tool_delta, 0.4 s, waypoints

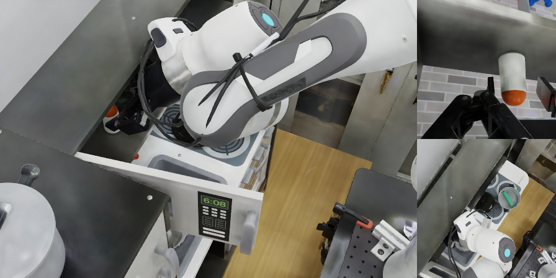R -165 719 581, -71 70 8, -10 2 -100, 53. Camera 1034, 0 81 59, 100 0 0

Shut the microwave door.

R507507471498502501499
